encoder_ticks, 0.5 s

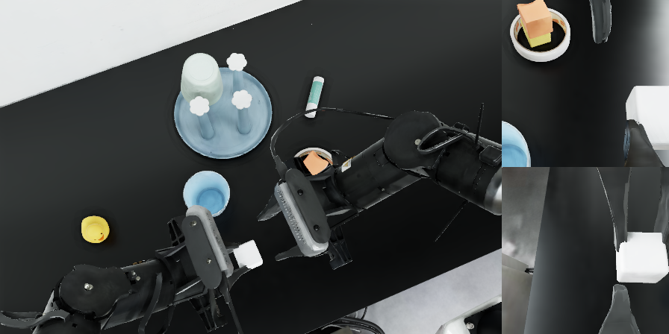R joints 19 96 -55 58 56 -105, 265 -46 198, -5 71 -70, 100 -1 -8, 49. L joints -23 101 -55 -63 51 106, 256 18 172, -8 -71 -70, -100 1 9, 26. Camera 226 8 765, 23 -10 -97, -41 -91 0
2263,3145,1419,2703,2686,850,49,1786,3192,1426,1334,2627,3253,26

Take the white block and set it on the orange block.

2305,3180,1433,2757,2651,820,50,1787,3192,1426,1334,2627,3253,22
